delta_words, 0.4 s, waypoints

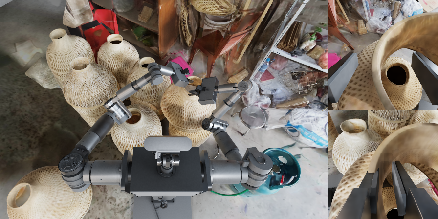R 182 879 609, -77 59 25, 23 -11 97, 12. L 181 867 718, 75 60 28, 35 1 -94, 55. Camera 1736, 2 87 49, 100 -2 0

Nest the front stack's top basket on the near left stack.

R right 0 close 12 L right 8 down 13 away 3 tipaway 0 close 1
